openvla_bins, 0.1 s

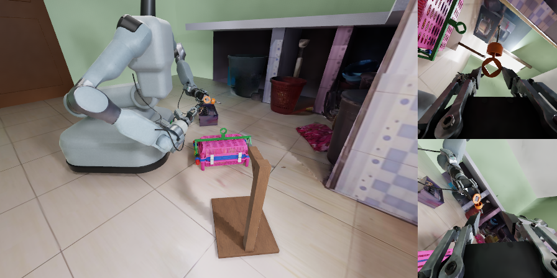R -56 -179 1019, 50 -66 56, 29 -49 -82, 53. L -16 -255 1151, 42 43 -80, 45 -86 -23, 44. Camera 712, 0 -87 -49

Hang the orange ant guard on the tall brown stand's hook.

130 124 131 129 127 126 135 121 128 113 121 126 129 0
